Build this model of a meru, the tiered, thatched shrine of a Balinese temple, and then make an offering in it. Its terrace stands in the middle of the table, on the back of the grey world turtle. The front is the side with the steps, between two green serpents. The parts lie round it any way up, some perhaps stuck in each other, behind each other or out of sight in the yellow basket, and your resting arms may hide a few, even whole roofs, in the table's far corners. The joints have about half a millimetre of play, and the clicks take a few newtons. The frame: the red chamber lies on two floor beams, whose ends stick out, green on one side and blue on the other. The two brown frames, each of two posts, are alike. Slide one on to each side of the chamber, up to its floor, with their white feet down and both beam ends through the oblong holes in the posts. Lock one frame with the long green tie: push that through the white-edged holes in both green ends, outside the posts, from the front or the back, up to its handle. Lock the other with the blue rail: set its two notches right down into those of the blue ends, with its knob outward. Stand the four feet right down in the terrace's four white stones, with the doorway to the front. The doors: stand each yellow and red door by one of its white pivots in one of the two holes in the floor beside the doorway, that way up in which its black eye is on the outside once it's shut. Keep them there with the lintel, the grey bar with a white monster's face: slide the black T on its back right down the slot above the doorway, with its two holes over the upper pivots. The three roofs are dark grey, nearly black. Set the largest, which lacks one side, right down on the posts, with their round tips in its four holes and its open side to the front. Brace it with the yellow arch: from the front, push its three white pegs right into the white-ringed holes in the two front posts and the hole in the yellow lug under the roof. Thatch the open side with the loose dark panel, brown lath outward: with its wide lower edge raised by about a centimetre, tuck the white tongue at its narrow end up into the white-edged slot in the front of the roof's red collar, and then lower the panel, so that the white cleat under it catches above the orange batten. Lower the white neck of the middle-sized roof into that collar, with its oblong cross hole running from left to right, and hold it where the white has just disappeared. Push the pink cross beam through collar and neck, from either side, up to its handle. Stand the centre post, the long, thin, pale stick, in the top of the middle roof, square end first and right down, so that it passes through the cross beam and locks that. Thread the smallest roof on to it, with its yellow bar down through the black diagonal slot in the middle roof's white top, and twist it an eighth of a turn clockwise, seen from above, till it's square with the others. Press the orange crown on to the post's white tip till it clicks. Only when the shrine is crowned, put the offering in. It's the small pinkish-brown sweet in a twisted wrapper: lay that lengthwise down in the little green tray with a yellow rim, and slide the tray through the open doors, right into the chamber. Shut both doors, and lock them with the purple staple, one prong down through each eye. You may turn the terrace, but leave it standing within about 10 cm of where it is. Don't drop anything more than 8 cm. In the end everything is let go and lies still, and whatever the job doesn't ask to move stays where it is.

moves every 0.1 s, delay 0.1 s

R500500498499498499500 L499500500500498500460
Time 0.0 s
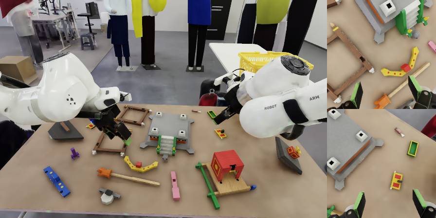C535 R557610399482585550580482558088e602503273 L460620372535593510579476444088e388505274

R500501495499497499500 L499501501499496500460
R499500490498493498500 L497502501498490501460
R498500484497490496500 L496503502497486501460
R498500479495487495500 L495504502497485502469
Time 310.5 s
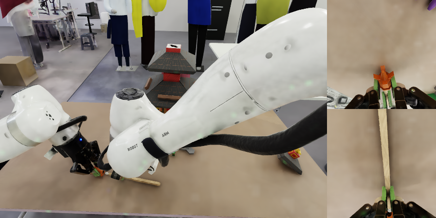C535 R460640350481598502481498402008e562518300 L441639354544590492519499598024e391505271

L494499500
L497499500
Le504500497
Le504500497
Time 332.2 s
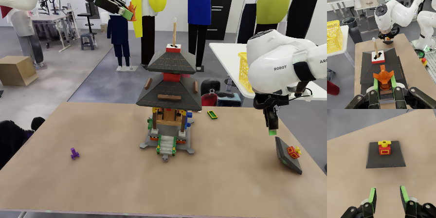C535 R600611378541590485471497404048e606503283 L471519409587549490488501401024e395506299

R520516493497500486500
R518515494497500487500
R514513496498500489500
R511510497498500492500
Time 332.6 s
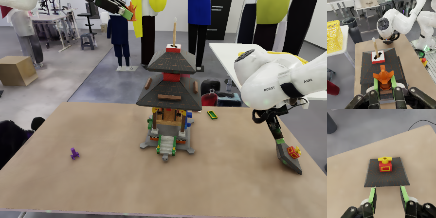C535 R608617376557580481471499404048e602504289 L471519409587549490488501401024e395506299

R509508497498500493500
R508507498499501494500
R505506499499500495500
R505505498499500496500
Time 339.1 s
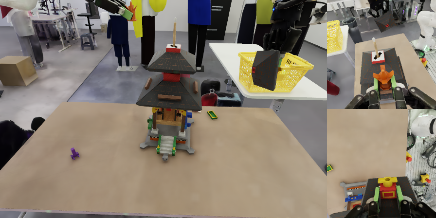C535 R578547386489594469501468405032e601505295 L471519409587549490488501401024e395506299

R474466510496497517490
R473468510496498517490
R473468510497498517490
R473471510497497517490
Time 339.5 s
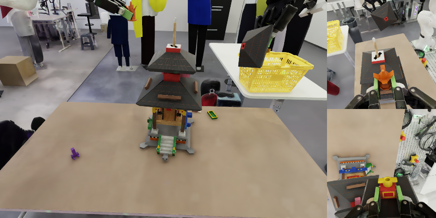C535 R565533391465586462514465407032e597510309 L471519409587549490488501401024e395506299

R474472509497497518490
R474475509496497517490
R473476509497497517490
R472477509497497517490
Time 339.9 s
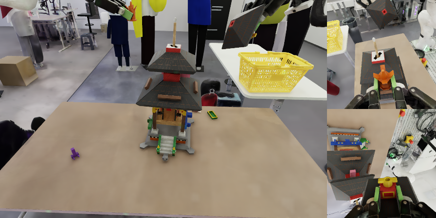C535 R553523395447573457528467410032e597517321 L471519409587549490488501401024e395506299

R473478509497498517490
R474481509496498517490
R473483509497497517490
R472485510497497517490
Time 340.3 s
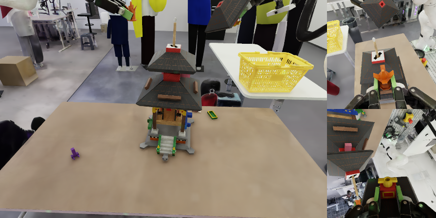C535 R542515398432555452539471413032e598522328 L471519409587549490488501401024e395506299

R473486509497498517490
R473488509497498517490
R473489508497497518490
R473491509496497518490
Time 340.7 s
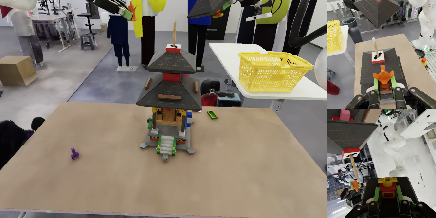C535 R530510402423535447549478415032e597525332 L471519409587549490488501401024e395506299

R474493510496498518490
R474494510497498517490
R473495509497497517490
R474498509497497517490
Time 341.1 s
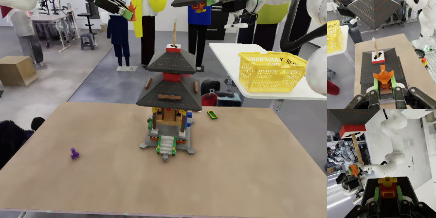C535 R519508406419512442556487418032e594528335 L471519409587549490488501401024e395506299

R478501509498498515490
R485499505499499510490
R488499503499499508490
R490500503499499508490
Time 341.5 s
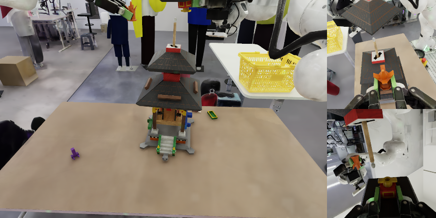C535 R512509409420497440560494420032e592532338 L471519409587549490488501401024e395506299

R490503504498499507490
R492502503499499505490
R493499502500500504490
R496499502500500503490
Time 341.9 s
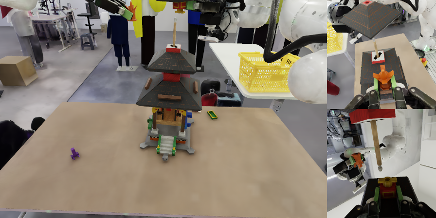C535 R508510410421490440561497421032e590534339 L471519409587549490488501401024e395506299

R496500502499500503490
R496502502499499504490
R494502502500499505490
R496501501
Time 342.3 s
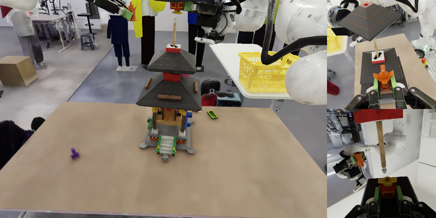C535 R507511411422486439562499421032e590536340 L471519409587549490488501401024e395506299

hold
R501497500
R501498500
hold
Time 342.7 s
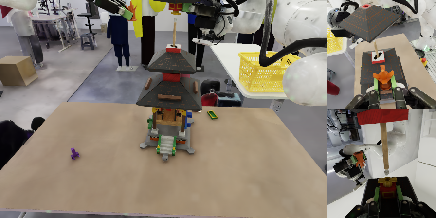C535 R506512411422485439562500421032e589537341 L471519409587549490488501401024e395506299

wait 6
R500501500
R500503500
R500506500
R500507500
R500507499
R500505499
R499506499
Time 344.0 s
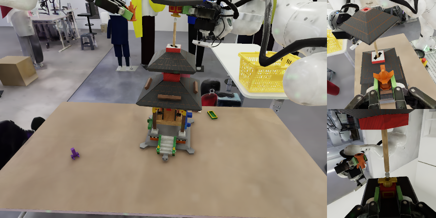C535 R506514411422484439562500421032e589536341 L471519409587549490488501401024e395506299

R499506499
R500507499
R500506499
R501506498
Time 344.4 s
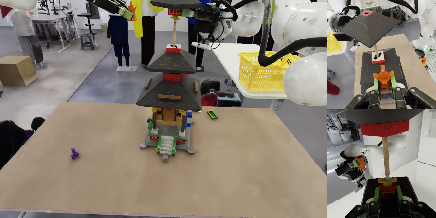C535 R506516411422484439562500421032e589536341 L471519409587549490488501401024e395506299

R500505498
R500505499
R500505499
R500505499
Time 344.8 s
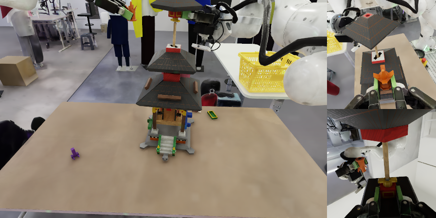C535 R506517411422484439562500421032e589536340 L471519409587549490488501401024e395506299

R500503499
hold
hold
hold
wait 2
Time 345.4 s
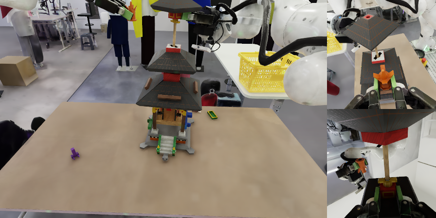C535 R506518411422485439562500421032e589536340 L471519409587549490488501401024e395506299

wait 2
R500503500
R500505500
R500511500
R500515500
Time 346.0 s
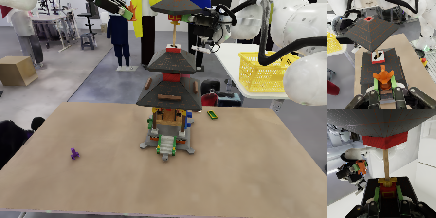C535 R506519411422485439562501421032e589536340 L471519409587549490488501401024e395506299

R500516499
R500515499
R500514499
R500515500
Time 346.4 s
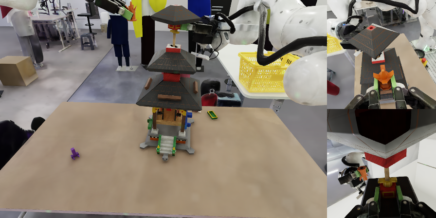C535 R506526411422485439562501421032e589536340 L471519409587549490488501401024e395506299

R500515500
R500514500
R500509500
R500507500
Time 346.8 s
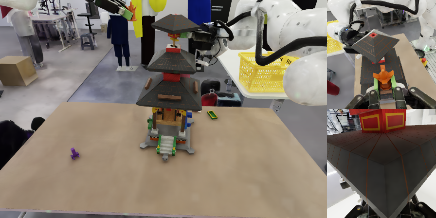C535 R506532411422485439562500421032e589536340 L471519409587549490488501401024e395506299

R500507500
R500509500
R499506500
R500504500
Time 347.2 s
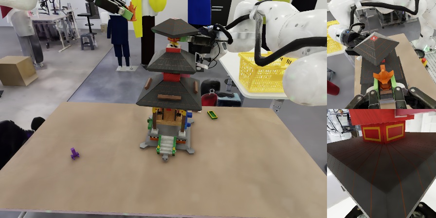C535 R506535411422485439562500421032e588536340 L471519409587549490488501401024e395506299

R500504500
R500504500
R500504500
R500504500
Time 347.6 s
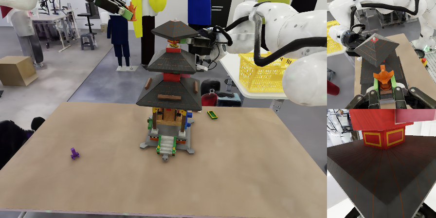C535 R506536411422485439562501421032e588536340 L471519409587549490488501401024e395506299

R500504501
R500503501
R500502500
hold
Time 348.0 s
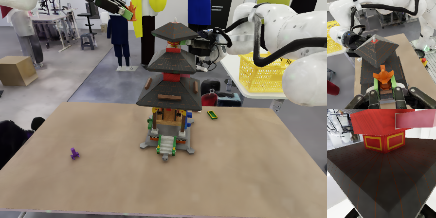C535 R506537411422485439562501421032e588536340 L471519409587549490488501401024e395506299

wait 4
R500500500
R500499500499500500514
R500499500499500500514
R500499500500500500514
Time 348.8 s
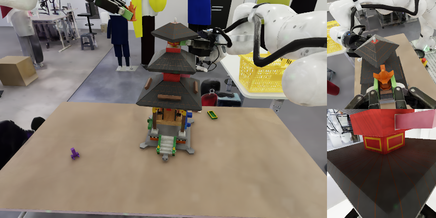C535 R506537411422485439562500421038e588536340 L471519409587549490488501401024e395506299

R500499500500500500507
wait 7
R502500502
R503500503
R507501505
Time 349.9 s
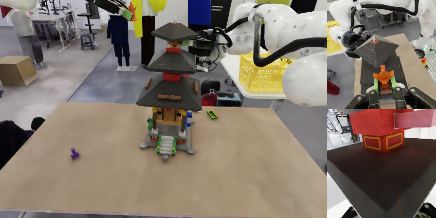C535 R507537411422485439562500421046e589537341 L471519409587549490488501401024e395506299

R509502507
R511503508
R511502508
R513502509
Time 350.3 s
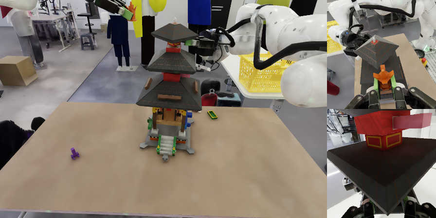C535 R511538414422485439561500421046e590540343 L471519409587549490488501401024e395506299

R515503511
R517504513
R515504512
R509502507
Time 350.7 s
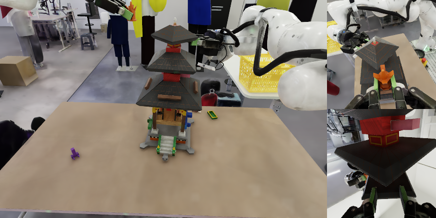C535 R517539419422485439561500421046e593545347 L471519409587549490488501401024e395506299

R507502505
R507502505
R508502506
R508502505
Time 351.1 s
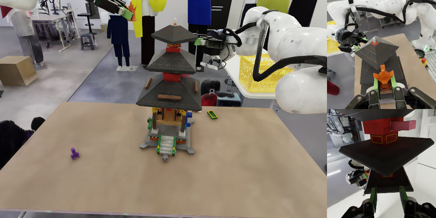C535 R520539421422485439561500421046e594549349 L471519409587549490488501401024e395506299

R505502504
R505502504
R506502504
R505502503
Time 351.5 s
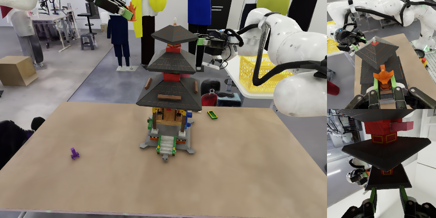C535 R522540423422485439561500421046e595552351 L471519409587549490488501401024e395506299

R502501501
hold
hold
hold
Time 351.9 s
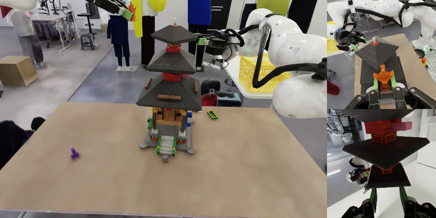C535 R523540423422485439562500421046e596553351 L471519409587549490488501401024e395506299

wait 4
R499497499501501499500
R497493498501501498500
R494487496503501496531
R493484495503501495531
R494487497502501496527
R496491498502501497517
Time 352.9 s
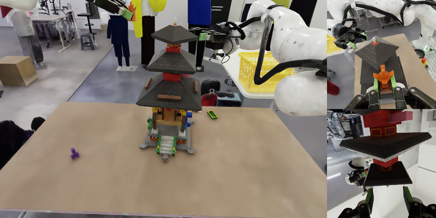C535 R521533421421491439561500421068e595551350 L471519409587549490488501401024e395506299

R498498500501501499508
hold
hold
hold
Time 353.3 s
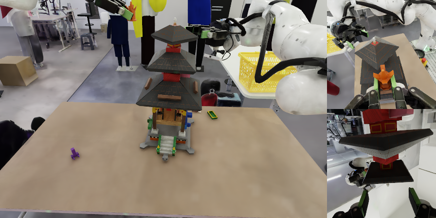C535 R520533421421492440561500421076e595549349 L471519409587549490488501401024e395506299

hold
hold
hold
hold
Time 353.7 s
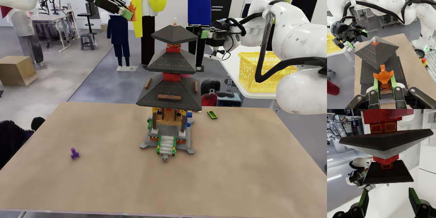C535 R520533421421492440560500420076e595549349 L471519409587549490488501401024e395506299

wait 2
R496500497
R492500495
R487501491
R486501490
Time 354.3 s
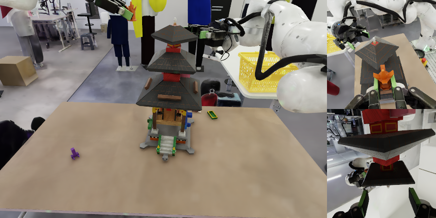C535 R517533419421493440560500420076e594546347 L471519409587549490488501401024e395506299

R491501492
R495500495
R500501497500506500500
R501501496500511500500
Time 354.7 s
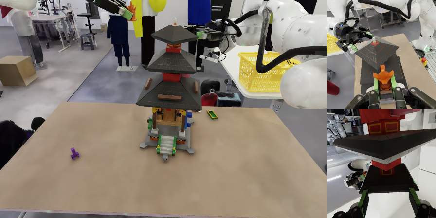C535 R514533418419492442558500419076e593537341 L471519409587549490488501401024e395506299

R502499491500514499500
R502499490500514500500
R501503493500515500500
R501503493499515500500
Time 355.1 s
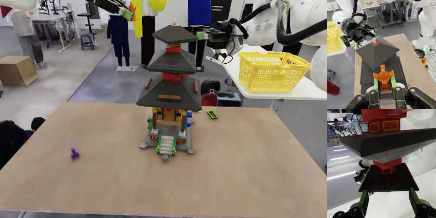C535 R516533415409493460540500408076e594522326 L471519409587549490488501401024e395506299

R501500492500516500500
R500500491500515500500
R499501492499515501500
R499500493500515501500
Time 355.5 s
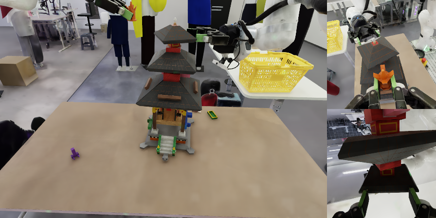C535 R516533412402493481519500402076e597511310 L471519409587549490488501401024e395506299

R499500493500515501500
R499499492500514500500
R498500493500514500500
R498500494500514500500
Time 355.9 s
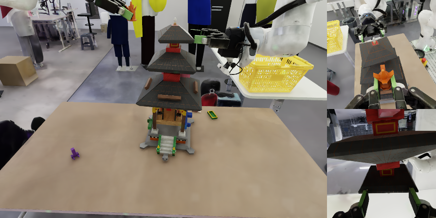C535 R517533410400493500500500400076e600506297 L471519409587549490488501401024e395506299

R498499495500509501500
R498499497500506501500
R498500500500506500500
R497500499499504500500
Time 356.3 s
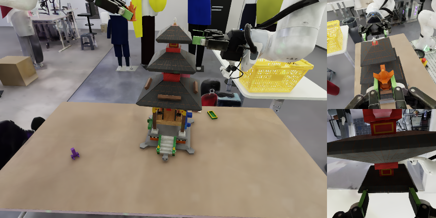C535 R517534409401493514486500401076e602504287 L471519409587549490488501401024e395506299

R497497497
R499498502
R499499503
R499498502
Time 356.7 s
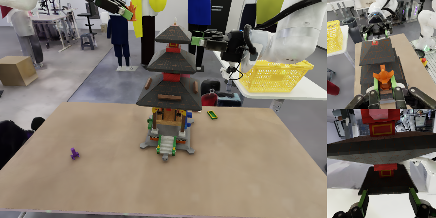C535 R516533408401493515485500401076e603503285 L471519409587549490488501401024e395506299

hold
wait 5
R503500499
R507500499
R511500498
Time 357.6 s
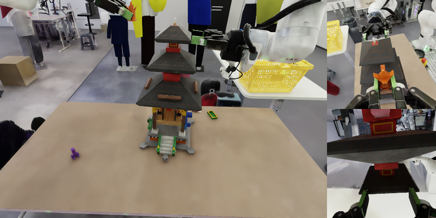C535 R517533408401493515485500401076e603503285 L471519409587549490488501401024e395506299

R511500497
R510500496
R508500496
R507501497
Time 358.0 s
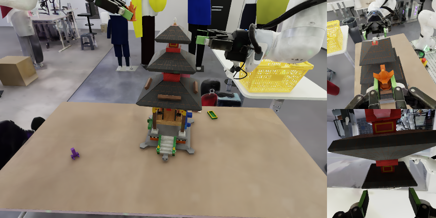C535 R521533408401493515485500401076e603503285 L471519409587549490488501401024e395506299

R507500497
R508501497
R507500497
R504500497
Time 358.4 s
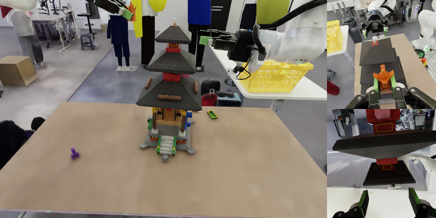C535 R523533408401493515485500401076e604503284 L471519409587549490488501401024e395506299

R500500498
hold
hold
hold
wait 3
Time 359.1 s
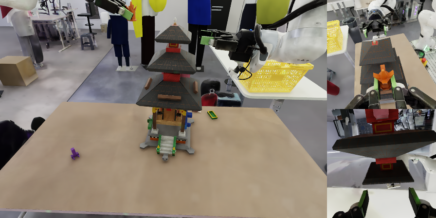C535 R523533407401493515485500401076e604503284 L471519409587549490488501401024e395506299

hold
R502502499502499499460 L504496500500501500490
R503503499504498498460 L507492500
R505506499509496497460 L516485501
